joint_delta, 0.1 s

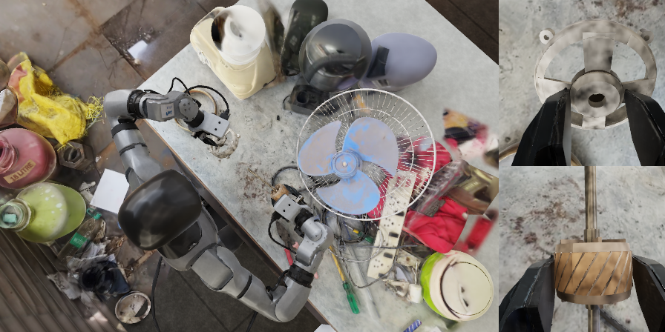R joints -26 -69 15 -10 32 0 70, 241 -116 83, 5 80 -60, 96 13 24, 50. L joints -63 88 -19 -37 -75 80 -40, 212 119 121, 16 -52 -84, -92 -38 5, 36. Camera 150 -93 938, 9 11 -99, 75 -66 -1

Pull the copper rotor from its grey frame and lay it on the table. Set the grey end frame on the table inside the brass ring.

R379531576420489683441485 L421543381526625498394484
